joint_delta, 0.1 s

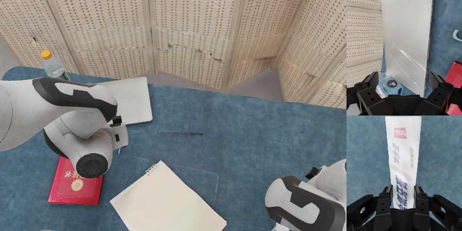R joints -19 -17 -7 -175 -2 153 -34, 253 -360 83, -7 6 -100, -56 -83 -1, 34. L joints 45 5 -47 -153 135 149 -104, 477 261 107, 69 31 -65, -63 -19 -75, 85. Camera 70 -45 903, 50 7 -87, 13 -99 0

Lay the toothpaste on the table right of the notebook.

R486568481521488551463466 L499596505535593474469500
